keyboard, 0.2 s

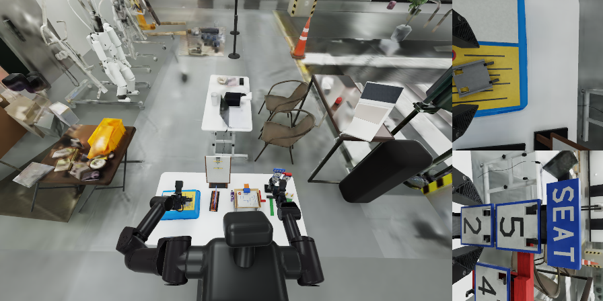R 399 1214 675, 9 43 90, 99 0 -10, 56. L -285 1265 535, 1 90 43, 100 -1 -1, 77. Camera 1420, 1 79 62, 100 -2 0

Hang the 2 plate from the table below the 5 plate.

R> r1 x9
